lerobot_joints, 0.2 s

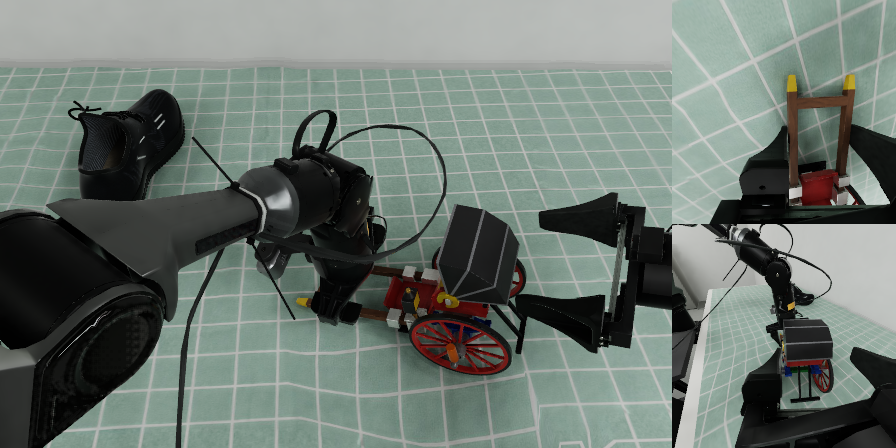R joints -12 83 -37 -93 -69 50, 299 -146 172, 40 85 -34, 91 -42 1, 99. L joints -37 121 -88 -2 48 -106, 364 23 21, 13 -15 -98, 93 -32 17, 73. Camera 12 52 577, 63 -1 -77, -1 -100 1
{"right_j1.pos": -11.7, "right_j2.pos": 82.9, "right_j3.pos": -36.9, "right_j4.pos": -92.6, "right_j5.pos": -68.8, "right_j6.pos": 49.7, "right_grip.pos": 99, "left_j1.pos": -37.3, "left_j2.pos": 120.9, "left_j3.pos": -88.5, "left_j4.pos": -2.0, "left_j5.pos": 48.0, "left_j6.pos": -105.8, "left_grip.pos": 73}

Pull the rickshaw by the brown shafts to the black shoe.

{"right_j1.pos": -11.7, "right_j2.pos": 82.8, "right_j3.pos": -36.8, "right_j4.pos": -92.6, "right_j5.pos": -68.9, "right_j6.pos": 49.5, "right_grip.pos": 100, "left_j1.pos": -37.1, "left_j2.pos": 119.9, "left_j3.pos": -89.6, "left_j4.pos": -1.7, "left_j5.pos": 50.1, "left_j6.pos": -105.7, "left_grip.pos": 70}
